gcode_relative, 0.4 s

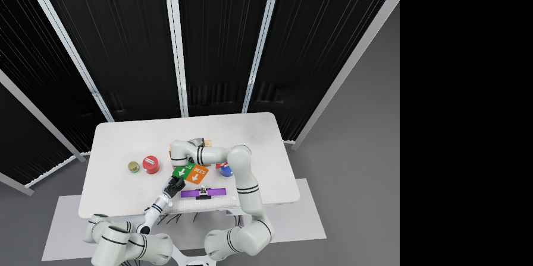R 370 -33 261, -40 15 -90, 91 -4 -41, 25, tips -16 97 109, -32 119 134, -29 87 77, -41 86 60, -60 81 54. L 328 24 167, 24 -54 81, 92 -13 -36, 4, tips 13 98 103, 39 104 132, 36 84 80, 49 85 63, 64 81 53. Camera -121 -46 1233, 55 -2 -83, -6 -100 -1

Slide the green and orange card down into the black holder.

T1 G91 G1 X-9.3 Y-6.4 Z-17.1 A-0.5 B-0.2 C-0.6 S28.3
T2 G91 G1 X0.0 Y0.0 Z0.0 A0.0 B0.0 C0.0 S0.0
